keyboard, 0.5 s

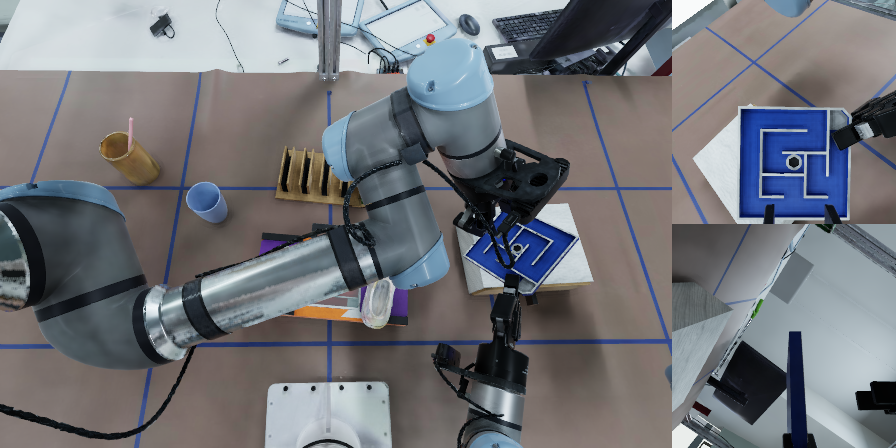R 320 580 108, 31 0 95, -55 -82 17, 13. L 281 515 202, 54 82 -18, -64 25 -73, 42. Camera 820, 2 94 35, 100 -2 0

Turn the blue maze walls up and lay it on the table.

R> x13 L> d9 f8 s5 k11 q17 j3 x1
